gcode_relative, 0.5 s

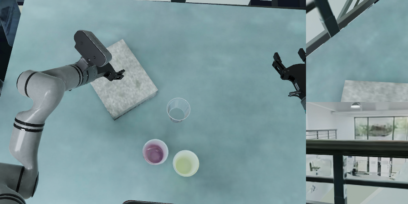R 517 -332 219, 94 23 -26, 25 -97 1, 64. L 505 154 123, 54 -32 -78, -68 -71 -18, 64. Camera 126 6 963, 30 2 -95, 7 -100 0

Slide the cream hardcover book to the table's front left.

T2 G91 G1 X-1.6 Y-25.2 Z-15.3 A3.2 B1.6 C-4.3 S64.2
